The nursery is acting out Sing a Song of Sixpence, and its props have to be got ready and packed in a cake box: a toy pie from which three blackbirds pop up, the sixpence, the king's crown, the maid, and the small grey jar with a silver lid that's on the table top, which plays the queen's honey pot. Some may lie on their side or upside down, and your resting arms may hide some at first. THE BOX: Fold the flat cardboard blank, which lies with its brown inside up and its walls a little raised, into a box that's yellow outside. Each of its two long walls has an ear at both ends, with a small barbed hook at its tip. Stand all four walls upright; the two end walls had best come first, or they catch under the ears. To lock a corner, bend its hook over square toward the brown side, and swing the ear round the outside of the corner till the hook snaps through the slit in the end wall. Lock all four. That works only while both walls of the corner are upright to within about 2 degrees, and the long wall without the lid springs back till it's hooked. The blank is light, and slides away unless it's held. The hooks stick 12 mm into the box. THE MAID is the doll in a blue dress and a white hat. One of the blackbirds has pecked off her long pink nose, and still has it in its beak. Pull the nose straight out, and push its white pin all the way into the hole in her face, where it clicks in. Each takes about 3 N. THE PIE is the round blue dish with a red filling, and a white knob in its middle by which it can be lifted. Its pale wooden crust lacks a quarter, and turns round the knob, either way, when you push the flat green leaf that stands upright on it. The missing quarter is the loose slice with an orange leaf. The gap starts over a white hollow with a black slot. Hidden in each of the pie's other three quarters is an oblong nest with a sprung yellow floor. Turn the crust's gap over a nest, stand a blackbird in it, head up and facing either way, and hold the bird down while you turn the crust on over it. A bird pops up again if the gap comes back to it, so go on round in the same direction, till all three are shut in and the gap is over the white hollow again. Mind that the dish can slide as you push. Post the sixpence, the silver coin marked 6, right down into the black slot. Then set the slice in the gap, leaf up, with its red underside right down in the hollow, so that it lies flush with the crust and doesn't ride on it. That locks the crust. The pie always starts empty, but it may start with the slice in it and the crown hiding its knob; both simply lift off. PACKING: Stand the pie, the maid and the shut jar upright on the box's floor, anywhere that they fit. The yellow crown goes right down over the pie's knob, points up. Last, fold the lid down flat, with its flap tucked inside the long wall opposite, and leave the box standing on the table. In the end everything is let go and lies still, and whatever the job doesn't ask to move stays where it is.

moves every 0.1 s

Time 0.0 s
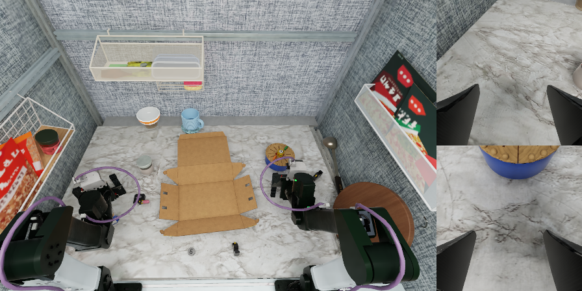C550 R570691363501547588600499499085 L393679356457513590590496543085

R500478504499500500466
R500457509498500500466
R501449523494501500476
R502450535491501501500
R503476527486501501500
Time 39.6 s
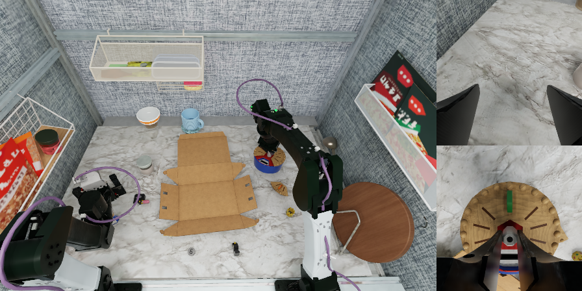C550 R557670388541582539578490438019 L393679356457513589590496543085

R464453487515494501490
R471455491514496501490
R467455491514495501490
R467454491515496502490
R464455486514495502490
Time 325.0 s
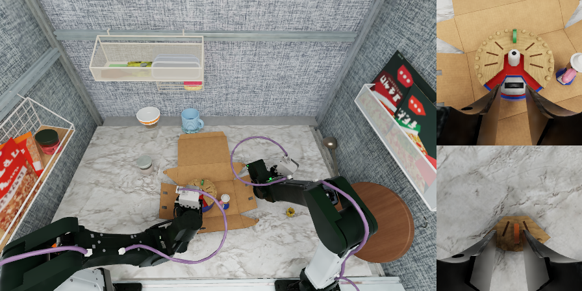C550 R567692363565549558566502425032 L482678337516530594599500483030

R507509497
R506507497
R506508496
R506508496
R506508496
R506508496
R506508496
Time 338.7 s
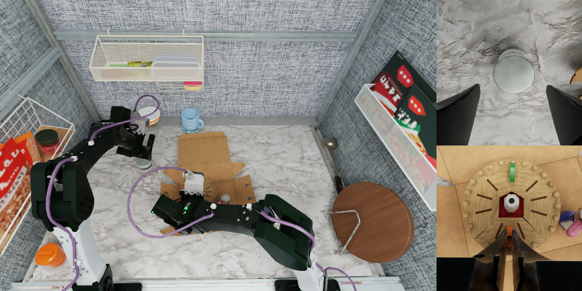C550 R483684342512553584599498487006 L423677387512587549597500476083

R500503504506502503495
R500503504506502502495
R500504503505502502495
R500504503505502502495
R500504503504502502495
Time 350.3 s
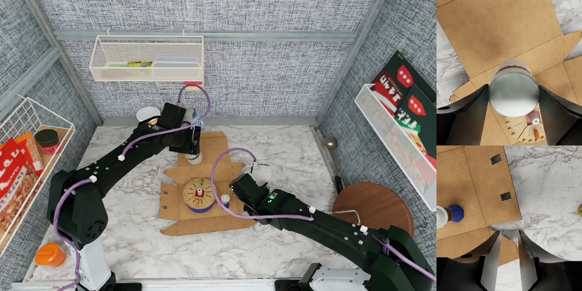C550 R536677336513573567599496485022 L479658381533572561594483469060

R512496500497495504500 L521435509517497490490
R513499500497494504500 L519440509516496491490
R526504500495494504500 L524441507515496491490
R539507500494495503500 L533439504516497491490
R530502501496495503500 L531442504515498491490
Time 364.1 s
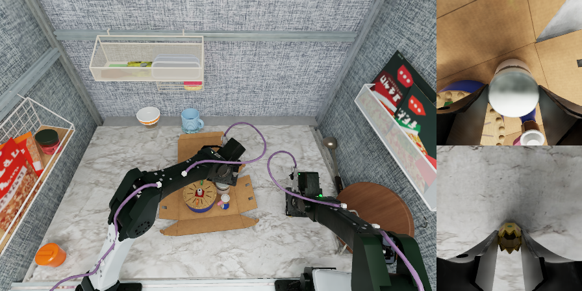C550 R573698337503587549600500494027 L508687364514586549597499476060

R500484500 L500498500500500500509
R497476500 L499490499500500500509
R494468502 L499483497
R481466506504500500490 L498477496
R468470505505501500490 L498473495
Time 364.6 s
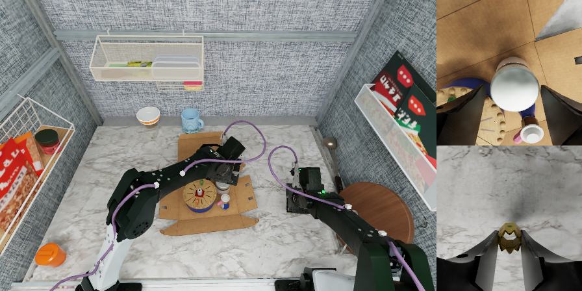C550 R571692338502586551600501496027 L508684364514586550597498476069

R465477503505502500490 L498474497
R465479504505504499490 L490476496498499499500
R467478507507507499490 L480478495495498498500
R462476510509508499490 L473479494493498497500
R473479509507508500490 L476486494493498498500
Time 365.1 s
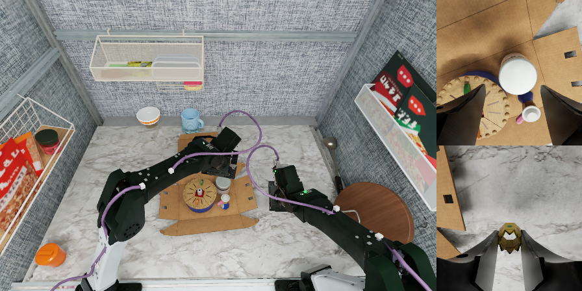C550 R554687339499583556600501500027 L504673364517584551597494477069

R474481509507509500490 L470491492490498497500
R473483510507509499490 L467495489487499497500
R465482510507508498490 L461495487484499496500
R472484508506507499490 L470495488487500496500
R474482509507509499490 L469493489487499495500
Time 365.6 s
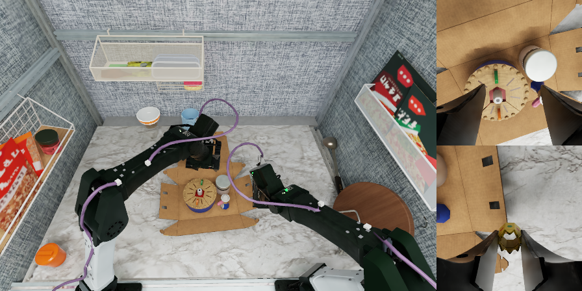C550 R541682341500579561600501498027 L491666366521587545598485484069

R473482509508509499490 L469493486486500495500
R465480510509508498490 L465492484485500494500
R472483508507506499490 L473496484487501495500
R474483508507508499490 L472497485487501494500
R474483508508509498490 L474499483487501493500
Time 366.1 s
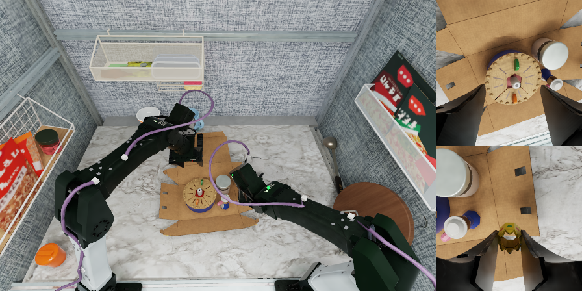C550 R528679343502575566600502495027 L478660365526588539597476489069

R465481509509508498490 L471500482485502491500
R472484506508506498490 L479501483487502493500
R475484507508507498490 L478502484488501492500
R475483507508508498490 L481505482489502490500
R465481508509508498490 L479507479488502488500
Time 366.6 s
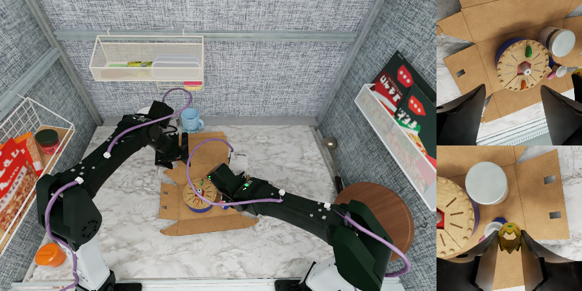C550 R513675346504571571600502493027 L467659362533589531594467494069

R472484505508506498490 L485505483490502490500
R475485505508507497490 L485506486491501489500
R476484506508508497490 L488510485492502487500
R466481507509508497490 L486514482491502485500
R474484504508506497490 L491510488494502487500
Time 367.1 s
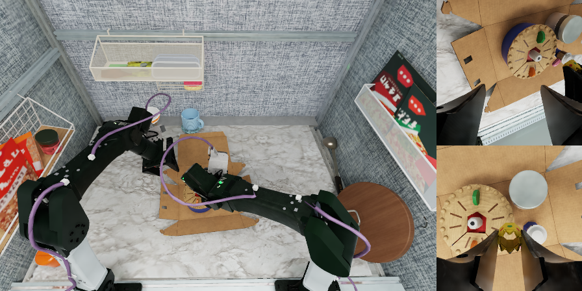C550 R498672348505566575600502491027 L457662358542587525590456501069

R476485503508506497490 L491510491496502485500
R477485504508507496490 L494514489497502483500
R469482506509507496490 L492519485497502481500
R475489503508505496490 L489524484497501479500
R490497500507505496490 L489527486499501476500
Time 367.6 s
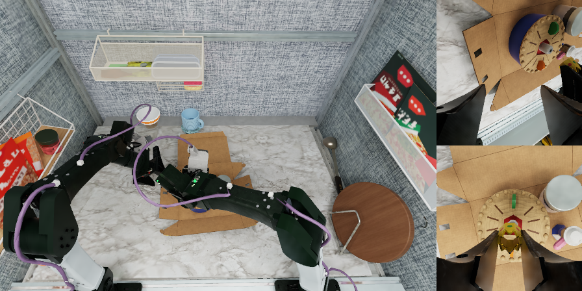C550 R484670349507562578599503489027 L450670352555580524582443506069

R504500500505505496490 L494524488501502478500
R506501502505505497490 L496525488502503476500
R506503502505504497490 L497522490503503477500
R506506501504504497490 L497521489503503477500
R505506501504503497490 L501513493502503482500
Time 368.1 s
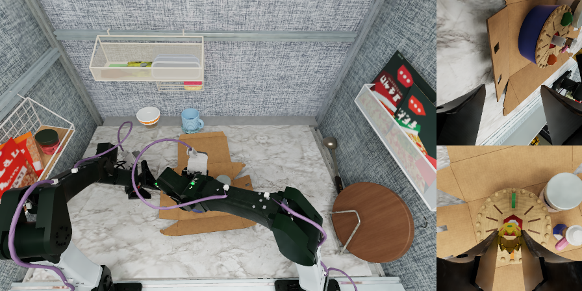C550 R484672349509561579599502487027 L443680347569567527568427508069

R505503501504503497490 L502513494501503483500
R505500501504503497490 L503514494500503484500
R505498501504503497490 L502518490497503484500
R505498501504503497490 L501518489496502485500
R505498501504503497490 L502514491496502486500
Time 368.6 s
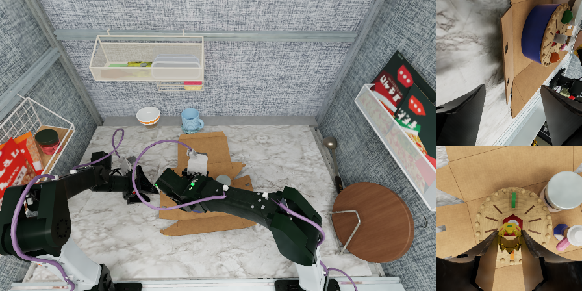C550 R484673349509561579599502487027 L441684346575559530560420505069

R505498501504503497490 L504511491497502487500
R505498501504503497490 L504510491497502488500
R505498501504503497490 L504511490496502488500
R504498500503503497490 L504511490496502488500
R503499499502502498490 L505509490495502489500
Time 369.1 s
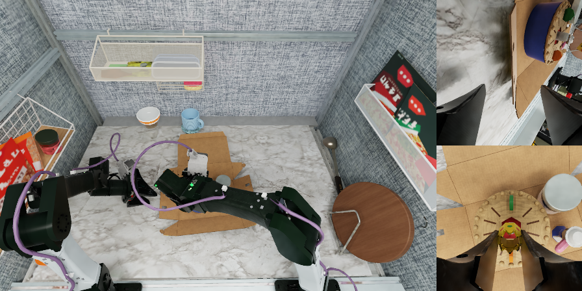C550 R485673350512558580599501485027 L440687345578555531556417504069

R502499499 L506507491495502490500
R502498499 L507504492495502490500
R502498499 L507504493495502491500
R502498499 L507504492495502491500
R502498499 L507504492494502491500
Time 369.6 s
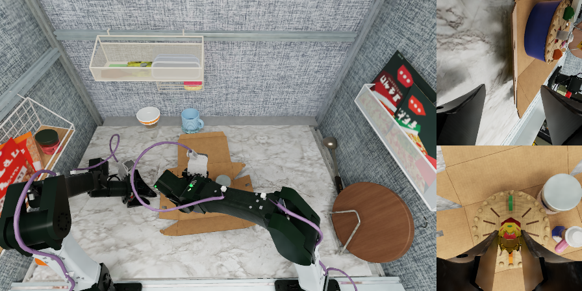C550 R485673350512558581599501484027 L440687345579553531555417503069

R502498499 L507504492494502491500
R502498498 L507504492494502492500
R501498499 L507504493494502492500
R500498499 L507504493494501492500
R499497499 L507504493494501492500
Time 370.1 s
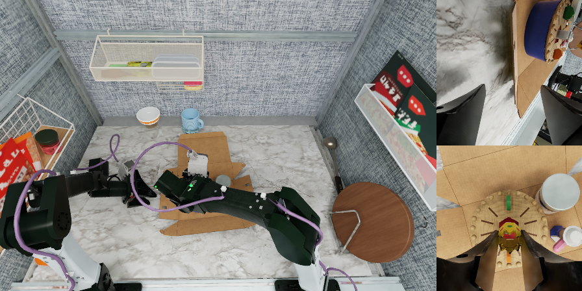C550 R486673349513558580599500484027 L440688345579553531555417502069

R499498499 L507504493494501492500
R499497499 L507504492493501492500
R499497500 L507504492493501491500
R499497500 L506503492493501492500
R499497500 L506502493494501493500
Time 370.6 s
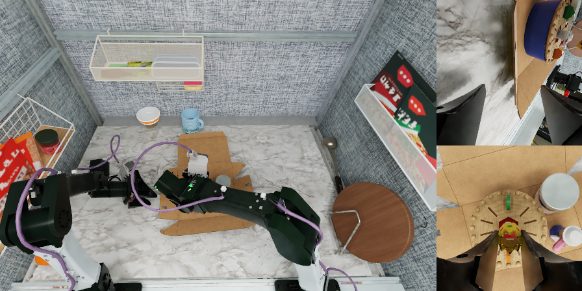C550 R486673349513558580599500484027 L440688345580552530554416503069

R499497500 L505501493495501494500
R499497500 L505501493495501494500
R499497500 L505501493495501494500
R499497500 L505501493495501494500
R499497500 L505501493495501494500
R498497500 L504501493495501494500
R498497500 L503501495496501496500
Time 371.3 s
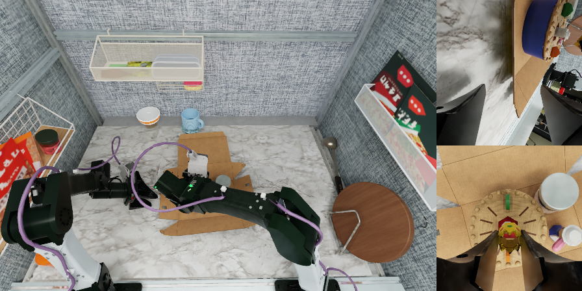C550 R486673349513558580599499484027 L441689343582550528550414505069

R498497501 L502500497498500498500
R499497501 L501499499
R499498501
R499498501
R499501501
R498504501
R497506501502500501490
R497509501
R497512501
R499516501
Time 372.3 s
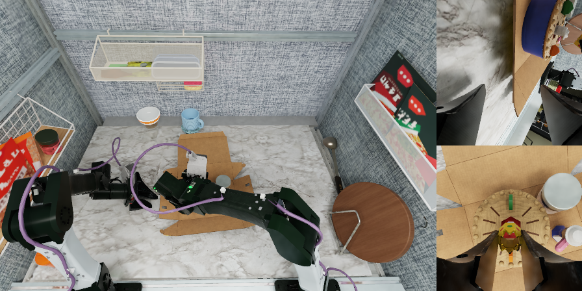C550 R485673349512557581599501484027 L441689343583549527549413506069

R500518501
R500519501
R500518501
R500517502
R501514502
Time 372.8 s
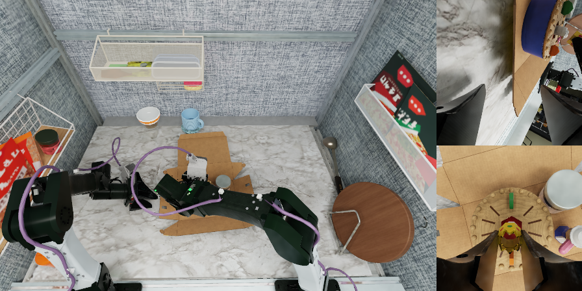C550 R484676349512557581599501484027 L441689343583549527549413507069

R501512503
R502511504
R503510506
R504510508
R504510509
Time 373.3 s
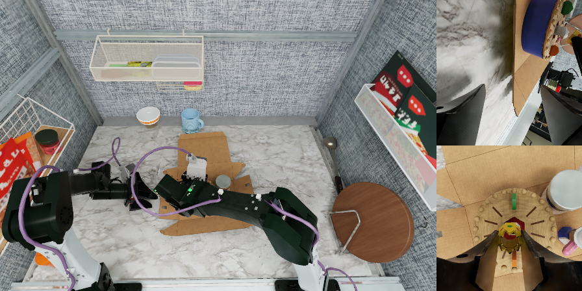C550 R484676350511556582599503484027 L441689343583549527549413507069

R504511508
R505511508
R505510508497499499490
R505510508496499499490
R505511507492499500490
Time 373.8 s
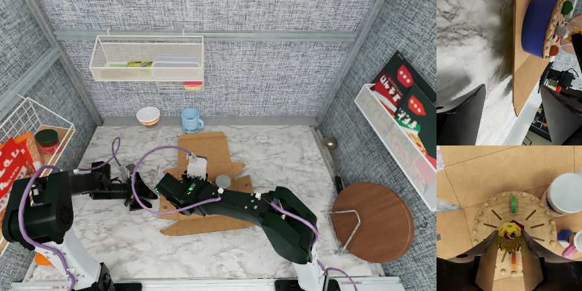C550 R484677351512556582599502484027 L441689343583549527549413507069

R503513506488499501490
R501513505484499502490
R501513503482498502490
R501514500481498502490
R503515498480498502490
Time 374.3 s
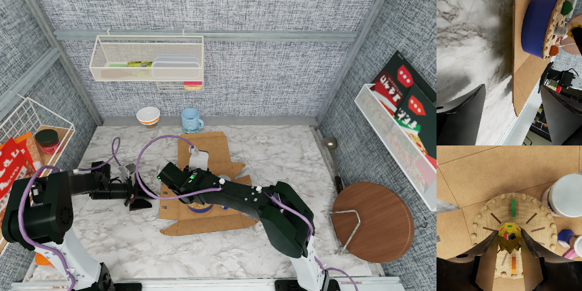C550 R484678354511567574599502484027 L441689343583549527549413507069

R502516497480498502490
R502517496479498503490
R502517495479499503490
R502517494479499503490
R502518492480499502490
